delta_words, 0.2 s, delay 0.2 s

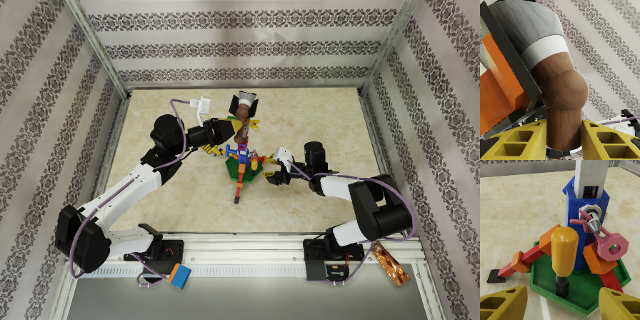R 81 849 440, -89 34 29, 31 1 95, 52. L -24 584 434, 95 -8 29, 14 -74 -66, 24. Camera 966, -2 87 49, 100 2 0

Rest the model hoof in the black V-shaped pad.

R right 0 tipaway 0 close 1 L down 4 tipaway 0 close 24
